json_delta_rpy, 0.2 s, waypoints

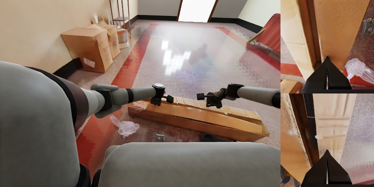R 492 -426 168, 14 -4 -99, 96 -25 15, 0. L 516 -53 164, 14 -3 -99, -96 24 -14, 0. Base. Camera 63 60 732, 70 -1 -71, 0 -100 0

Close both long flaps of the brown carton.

{"right": {"position": {"x": -1.3, "y": 0.6, "z": -7.0}, "rotation": {"roll": 0.0, "pitch": 0.3, "yaw": 0.1}}, "left": {"position": {"x": 0.3, "y": 0.0, "z": -5.3}, "rotation": {"roll": 0.0, "pitch": -0.1, "yaw": 0.0}}}
